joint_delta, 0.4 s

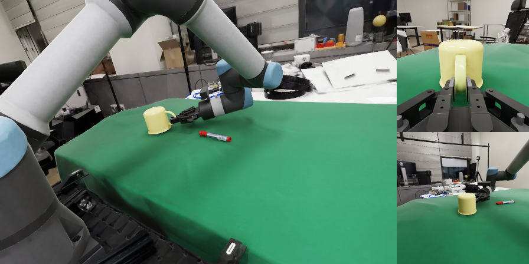R joints -192 -34 75 -54 -44 -170, 556 202 38, -52 84 -16, 85 53 0, 15. Camera -12 -392 314, 70 60 -39, 59 -79 -17

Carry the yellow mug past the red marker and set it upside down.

R498505496499498499533
